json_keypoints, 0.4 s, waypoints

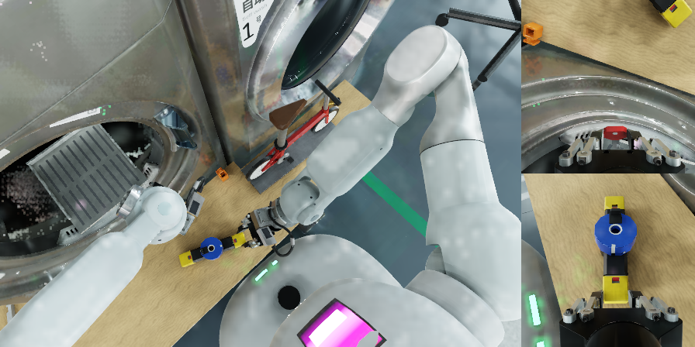R 312 -7 262, 18 48 -86, 94 -34 1, 37. L 532 113 415, 49 10 -87, -36 93 -10, 34. Camera 203 13 1180, 23 -20 -95, -66 -75 0
{"right": {"points": [290.4, -63.9, 365.1, 285.5, 2.9, 261.6, 338.7, -16.5, 262.0]}, "left": {"points": [473.2, 101.5, 518.4, 522.5, 137.9, 411.9, 541.8, 88.3, 417.3]}}

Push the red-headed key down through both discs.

{"right": {"points": [290.5, -63.9, 365.1, 293.0, 0.1, 261.7, 331.3, -13.8, 262.0]}, "left": {"points": [453.1, 114.0, 549.2, 467.4, 119.2, 428.7, 489.4, 89.1, 435.9]}}
